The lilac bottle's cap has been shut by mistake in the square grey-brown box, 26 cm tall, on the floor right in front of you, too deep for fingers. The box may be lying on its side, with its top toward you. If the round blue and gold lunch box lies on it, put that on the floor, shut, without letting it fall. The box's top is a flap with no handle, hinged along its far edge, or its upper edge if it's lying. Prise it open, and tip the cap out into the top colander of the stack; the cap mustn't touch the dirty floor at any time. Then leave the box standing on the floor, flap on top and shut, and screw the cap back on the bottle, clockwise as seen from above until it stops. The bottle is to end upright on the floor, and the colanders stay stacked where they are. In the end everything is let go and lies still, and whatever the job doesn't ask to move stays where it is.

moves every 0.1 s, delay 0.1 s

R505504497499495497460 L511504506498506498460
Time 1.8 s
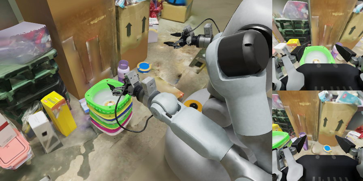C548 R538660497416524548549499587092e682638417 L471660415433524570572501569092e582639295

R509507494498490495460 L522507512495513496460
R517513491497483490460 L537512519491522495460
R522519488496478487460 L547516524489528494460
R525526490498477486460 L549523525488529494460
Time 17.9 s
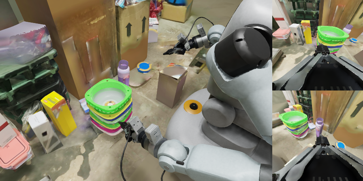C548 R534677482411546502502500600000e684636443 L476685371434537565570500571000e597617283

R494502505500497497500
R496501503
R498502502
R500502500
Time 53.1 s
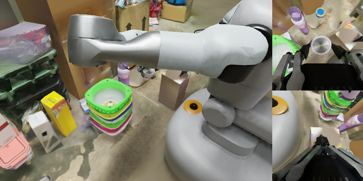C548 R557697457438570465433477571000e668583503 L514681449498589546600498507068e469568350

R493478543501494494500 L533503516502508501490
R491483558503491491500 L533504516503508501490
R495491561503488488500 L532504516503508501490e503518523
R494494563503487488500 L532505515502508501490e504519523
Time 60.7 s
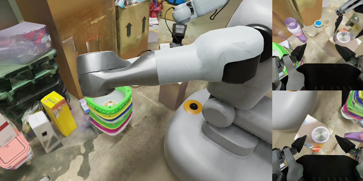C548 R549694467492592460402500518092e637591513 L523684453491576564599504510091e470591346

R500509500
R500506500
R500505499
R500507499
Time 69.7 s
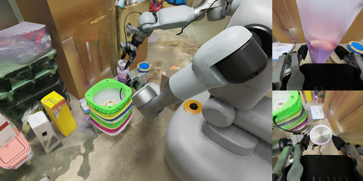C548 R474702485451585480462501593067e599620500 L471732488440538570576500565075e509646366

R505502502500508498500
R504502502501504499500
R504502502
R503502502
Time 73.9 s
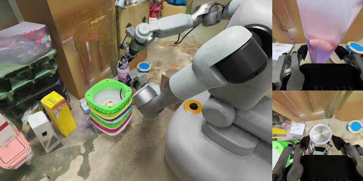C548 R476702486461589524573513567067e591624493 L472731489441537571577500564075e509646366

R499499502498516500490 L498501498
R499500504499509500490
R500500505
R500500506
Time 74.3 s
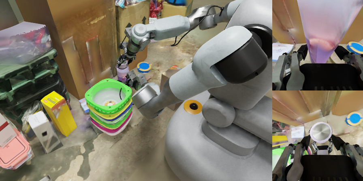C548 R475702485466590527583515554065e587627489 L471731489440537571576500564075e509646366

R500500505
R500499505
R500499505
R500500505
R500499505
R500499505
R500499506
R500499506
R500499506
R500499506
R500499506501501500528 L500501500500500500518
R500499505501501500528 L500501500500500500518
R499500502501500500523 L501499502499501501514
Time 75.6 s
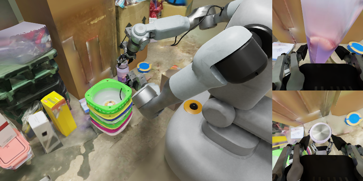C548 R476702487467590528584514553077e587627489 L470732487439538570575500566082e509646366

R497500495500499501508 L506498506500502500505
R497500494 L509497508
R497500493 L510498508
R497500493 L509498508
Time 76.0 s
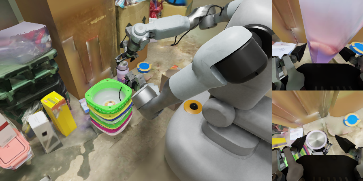C548 R476702488467590529584514552092e587626489 L469732486438538569575500567091e509646365

R497500493 L509498508
R498500495 L509498507
R499500496 L509498507
R502486499 L509498507
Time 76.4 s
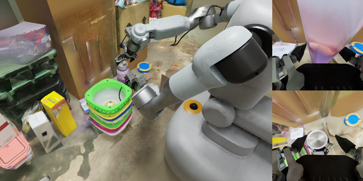C548 R476702487467590529584514553092e588626490 L469732486438538569575500567091e509646365

R505471500 L510498508
R511463503 L516494500
R516465503 L521490491
R516474503e513484518 L522492490
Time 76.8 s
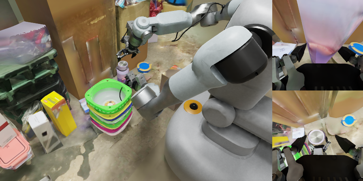C548 R480692487467590528584514553092e590624493 L470731485438537569575500567091e508646363

R517474502e513481519 L527488489
R520473504 L528484486
R520476503 L528485485
R511485501 L522490494e501502485
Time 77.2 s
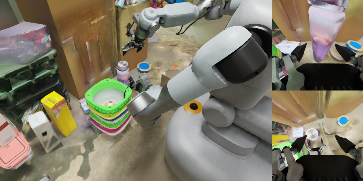C548 R487682489467590528584514553092e595618499 L477726477438538569575501567091e504645355

R503493501e501481511 L519491497e503503487
Re497478511 L516491494
R500498504 L516491494
L515492497
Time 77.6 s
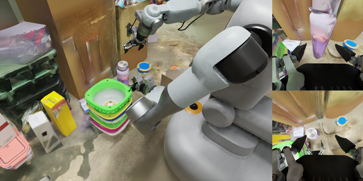C548 R489679489466590528584515553092e597613503 L481723473439538569575500566091e504645349

L514494498
Re497483507 L512495499
Re496479509 L512495499
R500498504 L512495499
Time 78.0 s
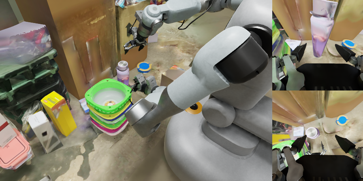C548 R489680488466590528584515553092e596610504 L484721471439538570575500566091e503644347

L512496499
L511496500
Re498489504 L509498502
Re498489504 L507499503
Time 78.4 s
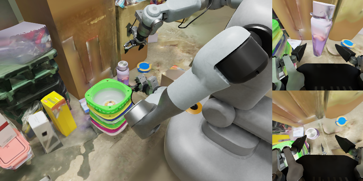C548 R489680489466590528584515553092e596607505 L485720469439538570575500566091e503644345

R500499502 L506499503
L506499503
L507499504
L507499504
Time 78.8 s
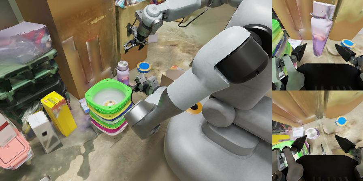C548 R489680489466590528584515553092e595604506 L485720469439538570575500566091e503644345

L507499504
L507499504
L507499504
L507499504
L505499503
L504500503
L502500502
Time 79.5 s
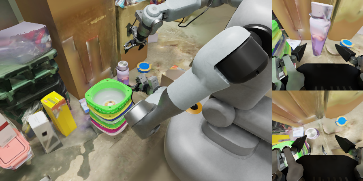C548 R489680489466590528584515553092e595604506 L486719469440538570576500565091e503644345

hold
hold
hold
hold
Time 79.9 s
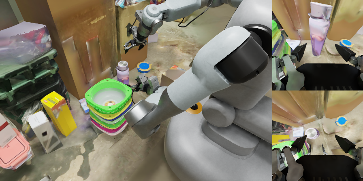C548 R489680489466590528584515553092e595604506 L487719470440538571576500565091e503644345

hold
hold
hold
hold
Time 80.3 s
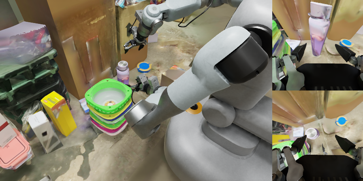C548 R489680489466590528584515553092e595604506 L487719470440538571576500565091e503644345

hold
hold
hold
hold
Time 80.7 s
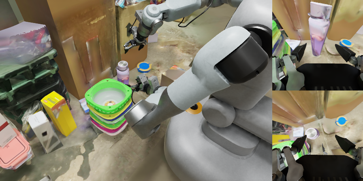C548 R489680489466590528584515553092e595604506 L487719470440537571576500565091e503644345

hold
hold
hold
hold
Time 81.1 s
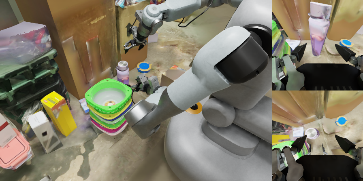C548 R489680489466590528584515553092e595604506 L487719470440537571576500565091e503644345

done
